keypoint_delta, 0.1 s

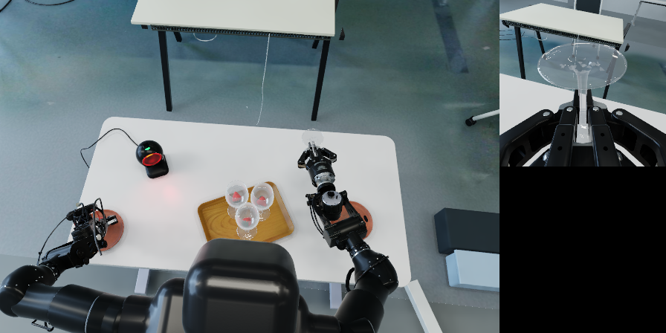R 233 1092 638, -10 32 94, 98 -12 15, 10. L -500 1263 420, -22 85 49, 91 0 41, 30. Camera 1293, 2 89 45, 100 -2 0

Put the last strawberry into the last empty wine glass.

R505485492487505493467505495 L500489499492501496509501504
